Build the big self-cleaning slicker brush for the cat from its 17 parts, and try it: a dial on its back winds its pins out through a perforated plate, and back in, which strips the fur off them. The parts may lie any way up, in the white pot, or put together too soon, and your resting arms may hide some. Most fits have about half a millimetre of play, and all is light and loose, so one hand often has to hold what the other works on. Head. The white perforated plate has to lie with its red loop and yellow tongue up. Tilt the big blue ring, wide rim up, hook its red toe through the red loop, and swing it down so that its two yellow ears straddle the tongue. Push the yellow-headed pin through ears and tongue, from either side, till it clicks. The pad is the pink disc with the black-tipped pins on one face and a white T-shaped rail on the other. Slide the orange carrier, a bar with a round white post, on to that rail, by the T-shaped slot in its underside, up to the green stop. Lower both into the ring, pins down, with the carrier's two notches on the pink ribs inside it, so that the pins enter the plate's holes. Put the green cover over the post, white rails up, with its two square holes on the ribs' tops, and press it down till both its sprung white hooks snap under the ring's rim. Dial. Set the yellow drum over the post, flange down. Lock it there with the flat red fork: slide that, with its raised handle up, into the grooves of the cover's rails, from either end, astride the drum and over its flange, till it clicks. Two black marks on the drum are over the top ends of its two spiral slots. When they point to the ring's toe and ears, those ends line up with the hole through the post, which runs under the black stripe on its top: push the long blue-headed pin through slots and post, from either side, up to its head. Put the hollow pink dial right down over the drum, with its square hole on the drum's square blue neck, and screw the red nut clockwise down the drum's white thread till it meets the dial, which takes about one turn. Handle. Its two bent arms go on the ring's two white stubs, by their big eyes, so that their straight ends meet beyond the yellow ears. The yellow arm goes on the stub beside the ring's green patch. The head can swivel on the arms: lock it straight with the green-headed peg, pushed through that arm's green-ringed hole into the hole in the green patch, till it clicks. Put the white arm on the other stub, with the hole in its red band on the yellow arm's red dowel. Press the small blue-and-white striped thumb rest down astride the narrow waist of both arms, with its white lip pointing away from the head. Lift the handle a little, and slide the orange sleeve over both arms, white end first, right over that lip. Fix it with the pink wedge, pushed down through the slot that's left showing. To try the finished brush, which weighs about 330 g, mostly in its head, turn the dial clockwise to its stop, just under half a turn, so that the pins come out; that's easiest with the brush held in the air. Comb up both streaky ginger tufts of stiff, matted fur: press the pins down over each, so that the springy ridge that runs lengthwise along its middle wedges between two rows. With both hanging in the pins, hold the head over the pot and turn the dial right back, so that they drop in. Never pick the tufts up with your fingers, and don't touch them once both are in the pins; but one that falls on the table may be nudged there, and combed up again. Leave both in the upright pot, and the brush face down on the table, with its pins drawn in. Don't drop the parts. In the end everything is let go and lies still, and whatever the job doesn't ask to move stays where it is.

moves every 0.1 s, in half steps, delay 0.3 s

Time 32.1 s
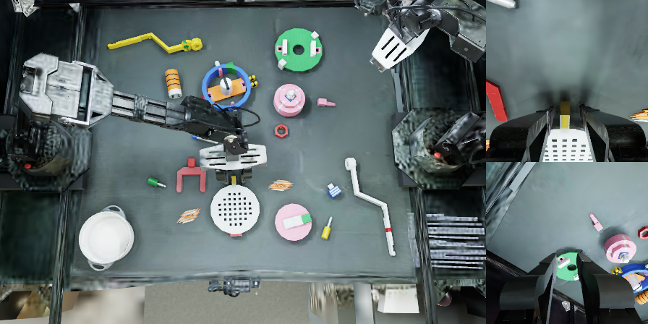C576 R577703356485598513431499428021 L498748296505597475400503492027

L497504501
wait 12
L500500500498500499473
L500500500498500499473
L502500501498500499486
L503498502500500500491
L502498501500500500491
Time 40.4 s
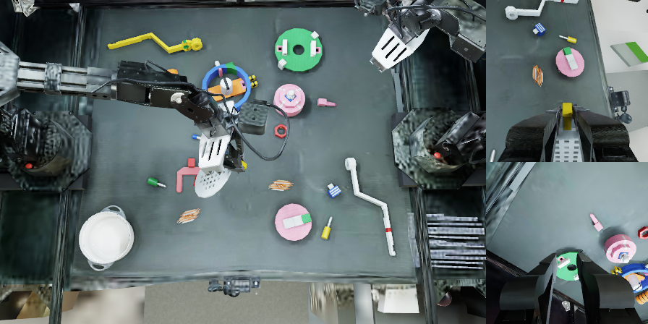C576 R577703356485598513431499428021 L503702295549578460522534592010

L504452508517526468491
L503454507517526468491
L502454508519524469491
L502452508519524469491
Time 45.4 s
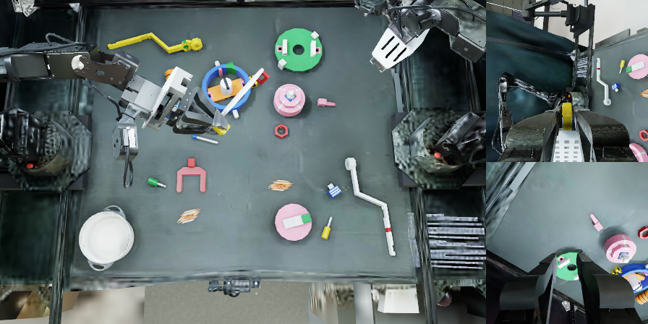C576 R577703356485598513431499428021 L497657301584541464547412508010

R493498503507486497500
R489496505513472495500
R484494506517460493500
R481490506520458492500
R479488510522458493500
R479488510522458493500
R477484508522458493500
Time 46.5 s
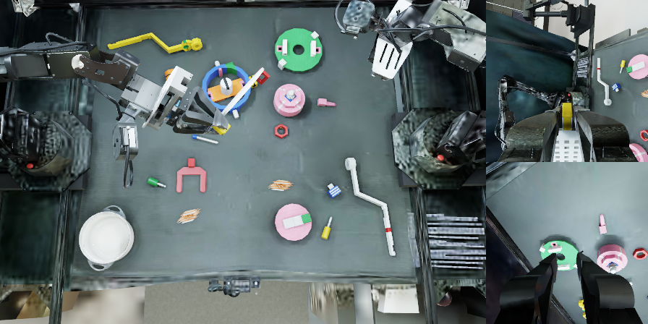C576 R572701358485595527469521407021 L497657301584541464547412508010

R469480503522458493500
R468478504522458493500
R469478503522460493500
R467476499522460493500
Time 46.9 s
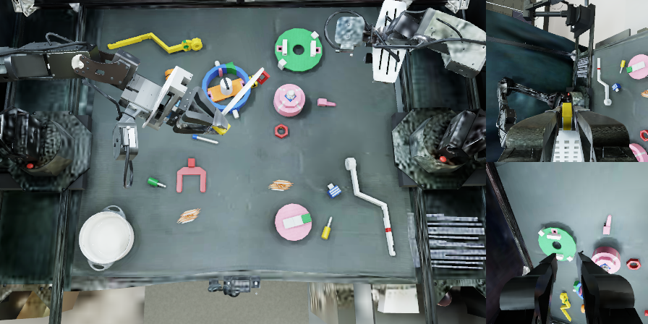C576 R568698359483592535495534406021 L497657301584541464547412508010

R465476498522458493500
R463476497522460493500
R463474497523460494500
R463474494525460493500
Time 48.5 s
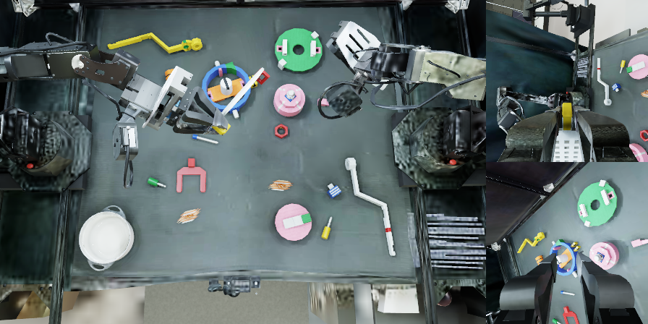C576 R545684352456573552573563473021 L497657301584541464547412508010

R462464467528462495500
R463466465529462496500
R463464462528464498500
R465464459528464498500
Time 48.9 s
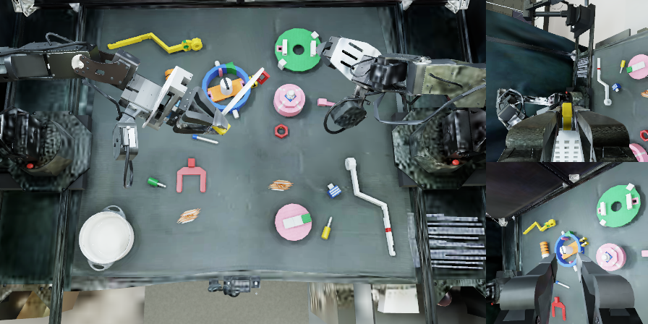C576 R539679347447567552579562501021 L497657301584541464547412508010

R465464456528464498500
R466464454531462497500
R467462453531462497500
R469462450532464500500
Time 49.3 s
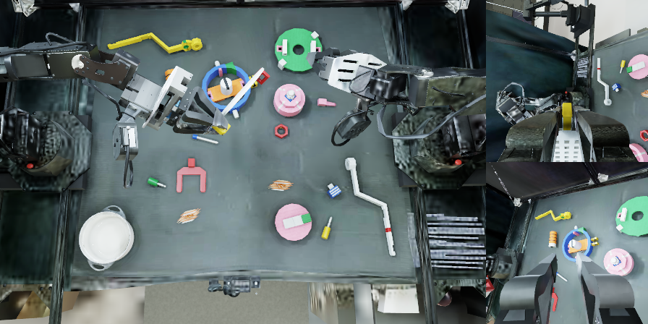C576 R534675340437560550577557529021 L497657301584541464546412508010

R472460449532466500500
R474462446532464500500
R474464446532466500500
R482472463520476502500
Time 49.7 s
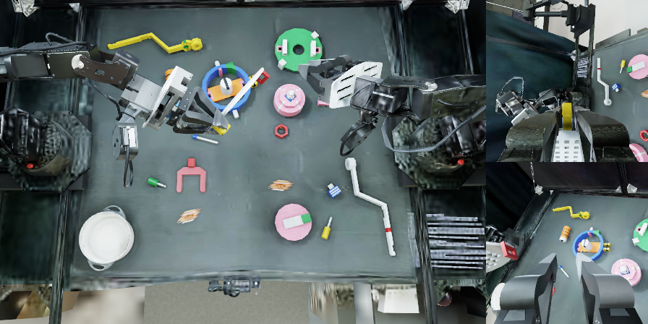C576 R529670332428552546569548554021 L497657301584541464546412508010

R483476469518480503500
R482476470518482503500
R483476469518482503500
R484482474516484501500
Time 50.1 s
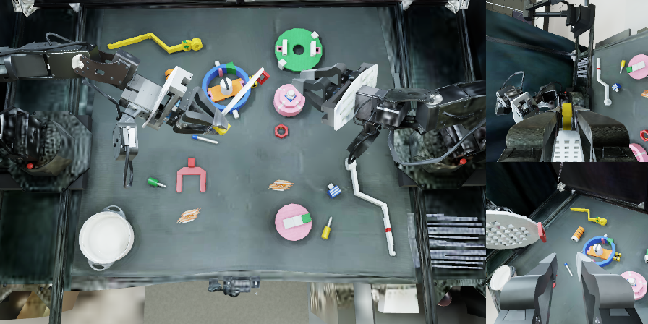C576 R526666326421547540559539571021 L497657301584541464546412508010

R483492486512490501500
R482496495507494500500
R481502499
R482502505
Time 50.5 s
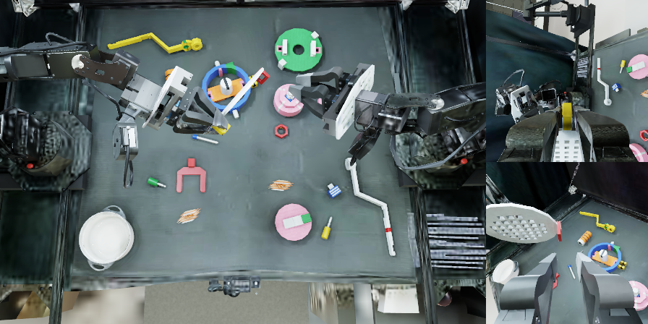C576 R524663322418543537553533578021 L497657301584541464546412508010

R483502507
R485500507
R491496506
R495494504
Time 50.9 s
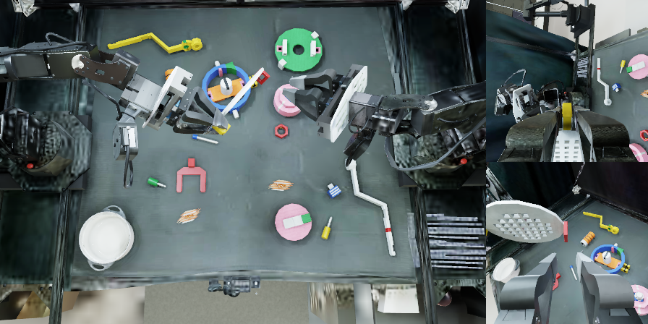C576 R521664322417543536551532580021 L497657301584541464546412508010

R496496502
R496496502
R497496501
R498496503
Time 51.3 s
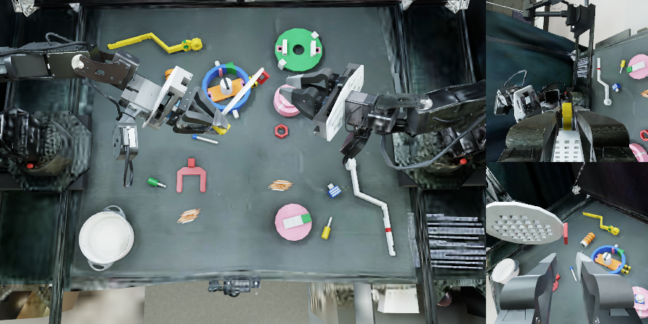C576 R520664322417543536551532580021 L497657301584541464546412508010

R498496503
R498494503
R498494503
R498496503
R498496503
R498496503
R498496503
R498496503
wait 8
R496502502501498503500
R491506506
R490510510503500502500
R490518510
R490518508502500501500
R490520508
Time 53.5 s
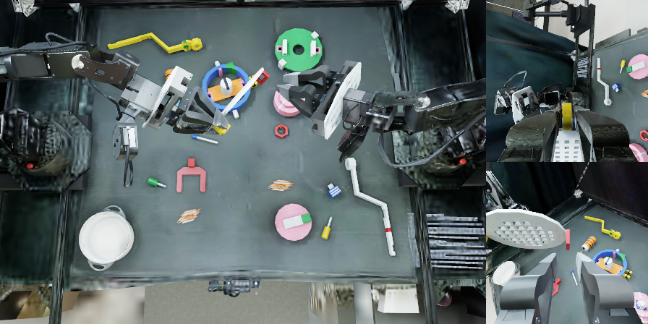C576 R518663323416540536550532581021 L497657301584541464546412508010

R495520507
R501518503
R503514499
R504516501
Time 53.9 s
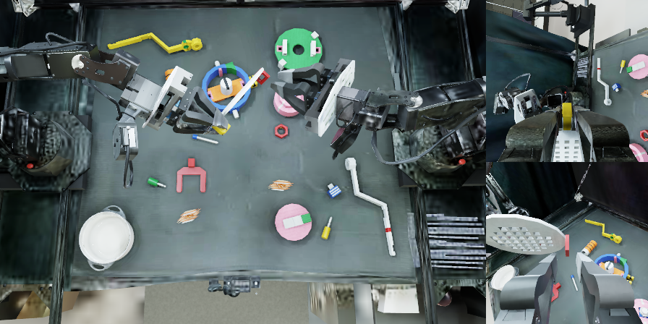C576 R516664325415539537550532581021 L497657301584541464546412508010

R503514499
R504512501
R503514499
R503514499
R503514499
R504514501
R504514501
R504514501
R503512499
R504514501
R503512499
R503508499
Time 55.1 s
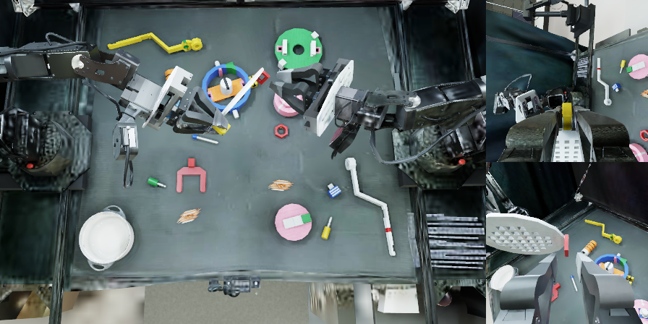C576 R516665325416539537550531581021 L497657301584541464546412508010

R503508502
R503508499
R503508499
R503508499
R503508499
R503508499
R503508499
R501506498
hold
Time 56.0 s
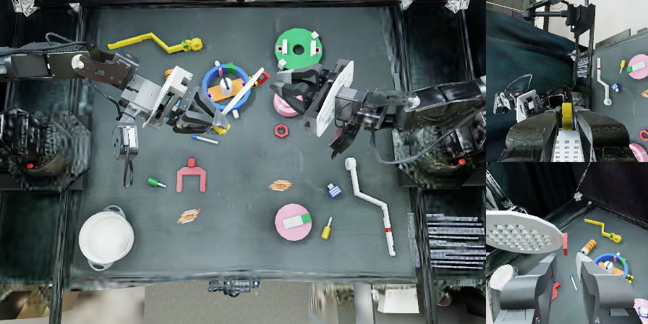C576 R516665325416539537550531581021 L497657301584541464546412508010

hold
R496504502
R491504503501500496500
R488502504499500494500
R485498504499502494500
R488492504
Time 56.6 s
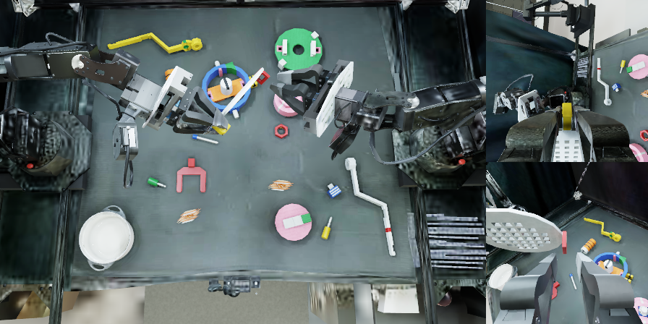C576 R516667325416541537550531581021 L497657301584541464546412508010

R493492500
R496488502
R496488502
R497486501
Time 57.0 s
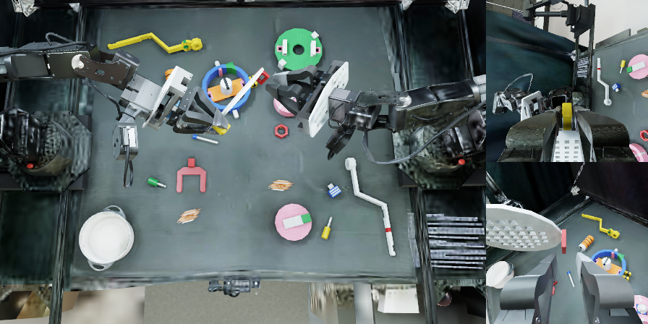C576 R515668325418543537552529580021 L497657301584541464546412508010

R497488501
R497488501
R497490501
R497488501
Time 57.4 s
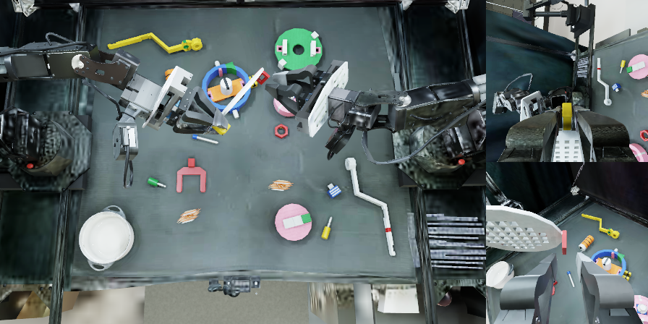C576 R514668325418543537552529580021 L497657301584541464546412508010

R497488501
R499492502
R497492501
R497492501
R497492501
R498492499
R499496502
R499494502
R497494501
R498494499
R497494501
R497494501
R498494499
R497494501
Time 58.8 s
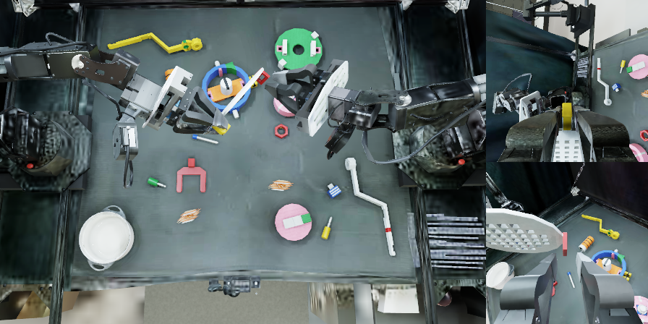C576 R514667325418543537552529580021 L497657301584541464546412508010

R498494499
R497494501
R497494501
R497492501
R498494499
R498494499
R497490501
R497486501
R497488501
R497490501
R499494502
R497494501
R498496499
R497494501
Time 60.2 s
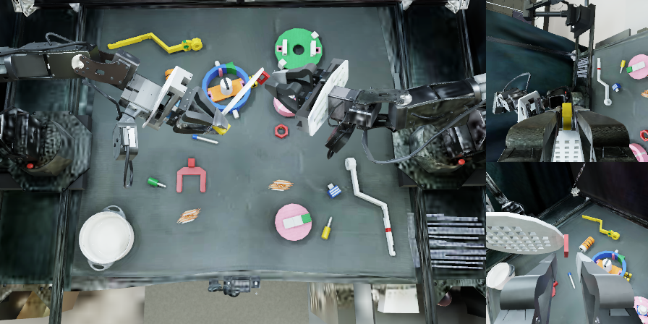C576 R514666325418543537552529580021 L497657301584541464546412508010

R499496502
R498496499
R499494502
R497496501
R498494499
R497494501
R498496499
R499494502
R497494501
R497496501
R500494500
R497494501
R497496501
R499496502
R500494500
R499496502
R500494500
R499496502
R498496499
R499496502
R500494500
R498496499
R499496502
R493498503499498502500
R489500505
R485502507
R483502507
R486500503
R487496505
R487496505
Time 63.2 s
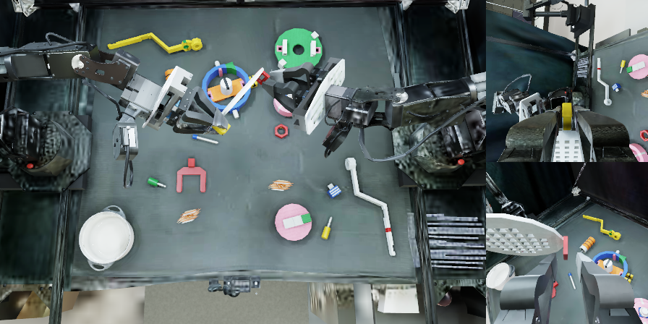C576 R512667326418543537551530580021 L497657301584541464546412508010

R488496506
R493496503
R496494499
R496494499
